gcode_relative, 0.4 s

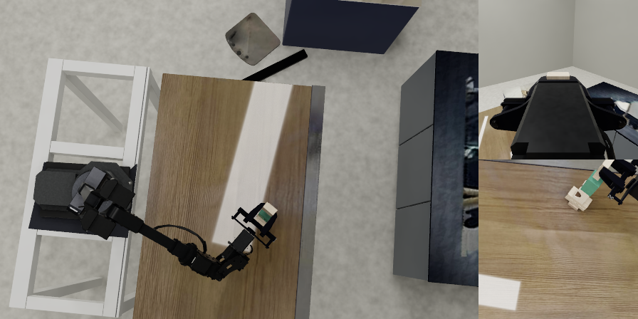R 414 -33 220, 60 80 0, 80 -60 -1, 27. Camera 359 -109 1347, -1 16 -99, 100 6 0

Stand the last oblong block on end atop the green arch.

G91 G1 X-0.8 Y-1.5 Z-12.7 A-0.1 B-0.2 C0.1 S0.0
